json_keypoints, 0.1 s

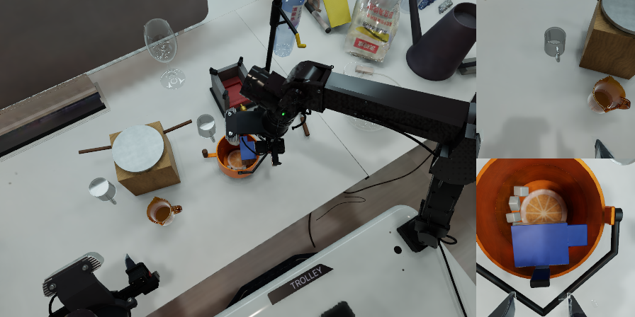R 354 -74 114, 12 18 -98, 90 -43 3, 29. L 236 319 208, 77 3 -63, 4 -100 0, 77. Camera 117 126 771, 32 -18 -93, -48 -87 1
{"right": {"points": [339.7, -95.2, 231.7, 331.6, -63.6, 113.6, 375.6, -84.8, 115.1]}, "left": {"points": [143.2, 315.0, 283.9, 237.6, 269.9, 207.6, 234.1, 367.2, 208.0]}}

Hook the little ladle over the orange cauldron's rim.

{"right": {"points": [324.9, -125.7, 236.8, 333.9, -93.3, 118.8, 370.5, -130.2, 122.9]}, "left": {"points": [143.1, 315.0, 284.1, 237.5, 269.8, 207.8, 234.0, 367.3, 208.1]}}
